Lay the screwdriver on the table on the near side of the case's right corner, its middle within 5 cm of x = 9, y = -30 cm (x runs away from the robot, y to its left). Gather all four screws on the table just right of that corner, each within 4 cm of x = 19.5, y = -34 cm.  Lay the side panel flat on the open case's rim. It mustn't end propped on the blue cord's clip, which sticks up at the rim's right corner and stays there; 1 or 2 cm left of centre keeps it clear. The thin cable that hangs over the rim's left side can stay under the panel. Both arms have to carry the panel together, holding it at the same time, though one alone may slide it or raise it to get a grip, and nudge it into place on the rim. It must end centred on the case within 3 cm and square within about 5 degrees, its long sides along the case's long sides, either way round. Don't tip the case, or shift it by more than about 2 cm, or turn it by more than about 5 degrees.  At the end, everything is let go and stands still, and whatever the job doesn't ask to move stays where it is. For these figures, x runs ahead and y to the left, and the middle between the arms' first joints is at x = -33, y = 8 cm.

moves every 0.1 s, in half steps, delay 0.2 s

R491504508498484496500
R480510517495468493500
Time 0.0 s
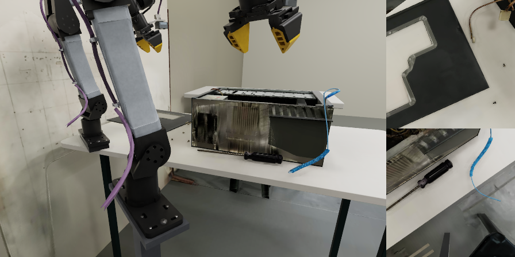C518 R536496380534590528558502419093 L460494490539588527555501416093

R462520534495458490500
R445520550498450487500
R449512549502458489500
R451512547503460487494
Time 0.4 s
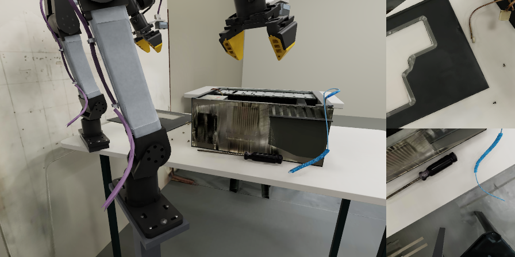C518 R532501382530591528568500426093 L460494490539588527555501416093

R451518550505462488494
R445526553504462490500
R445524553504462490491
R450524554504464490491
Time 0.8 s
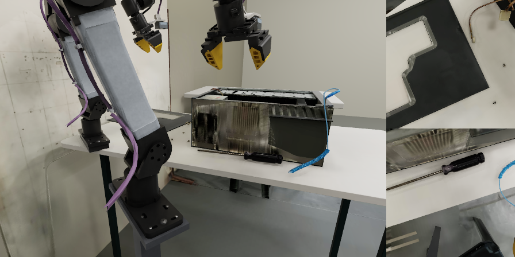C518 R521507390524591533583498445088 L460494490539588527555501416093

R452522551504466490495
R452524551504466490491
R451524553506466490491
R452522551506468490495
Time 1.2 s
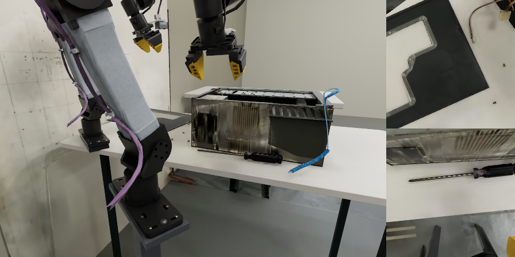C518 R511513398517591537593498463075 L460494490539588527555501416093

R452524551505468488491
R452522554506470487491
R452522554505470488495
R452524554506472490491
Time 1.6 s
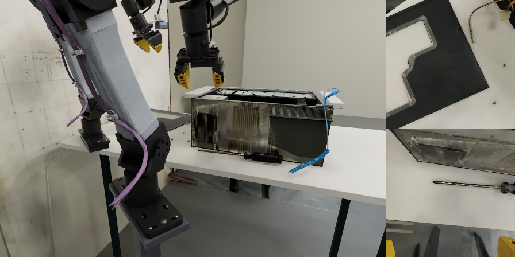C518 R502519404511591539598497480064 L460494490539588527555501416093

R453524557506474490491
R453530557505474491495
R451532558504474493491
R451534561504474493491
